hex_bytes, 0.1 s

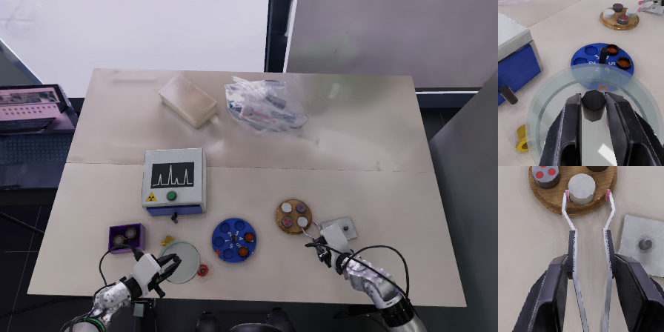R 208 918 203, -28 78 57, 90 0 44, 32. L -180 848 149, 67 43 61, 68 -3 -73, 17. Camera 985, 0 90 43, 100 0 0

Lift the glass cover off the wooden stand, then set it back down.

800800800800800800A9375F7CF7B08148057E4FFF
